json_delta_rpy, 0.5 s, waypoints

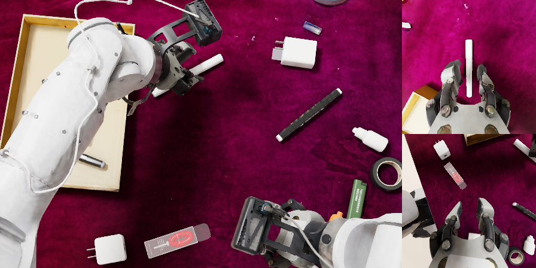R 274 -60 107, 22 64 -73, 95 -32 0, 35. L 558 42 32, 27 -47 -84, -87 -50 0, 34. Camera 218 21 911, 24 0 -97, 0 -100 0

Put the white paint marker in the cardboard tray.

{"right": {"position": {"x": 0.1, "y": 0.0, "z": 0.0}}, "left": {"position": {"x": 0.1, "y": -0.1, "z": -14.7}, "rotation": {"roll": 0.1, "pitch": 0.1, "yaw": 0.1}, "grip": 0.29}}
